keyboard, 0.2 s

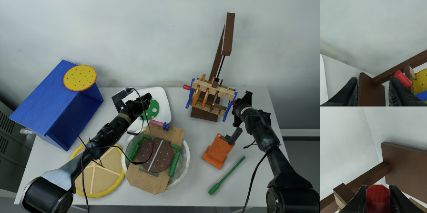R 301 756 459, 4 68 73, -29 71 -64, 17. L -71 703 461, 47 28 84, 67 -73 -14, 26. Camera 944, -2 86 51, 100 2 0

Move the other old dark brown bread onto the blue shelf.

R> x17 L> d23 r1 s7 k1 e3 j5
